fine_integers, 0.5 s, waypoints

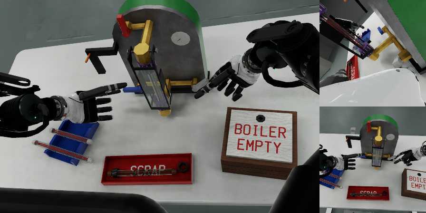R 457 -122 91, -12 93 -35, 73 -15 -66, 86, tips -42 99 192, -36 200 199, -49 122 152, -69 128 142, -89 134 133. L 439 80 135, 65 -74 -14, 40 50 -77, 85, tips 35 73 196, 38 185 207, 44 111 154, 66 116 149, 87 119 142. Camera 6 -209 714, 53 25 -81, 13 -97 -22
45707,-12182,9068,-17505,-8557,-4401,8558,-4247,9909,19168,-3566,20027,19853,-4926,12186,15155,-6888,12794,14155,-8864,13438,13252,43879,7971,13495,-424,18939,-12579,8519,3519,7253,19646,3805,18541,20661,4364,11122,15447,6552,11554,14851,8685,11862,14210

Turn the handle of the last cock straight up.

45902,-11388,10063,-17872,-7896,-4983,8974,-4248,9943,19170,-3610,19942,19899,-4920,12186,15144,-6888,12794,14155,-8864,13438,13251,44536,8180,10216,-1580,18980,-12528,9042,3509,7311,19663,3817,18482,20683,4363,11122,15446,6552,11554,14851,8685,11862,14210
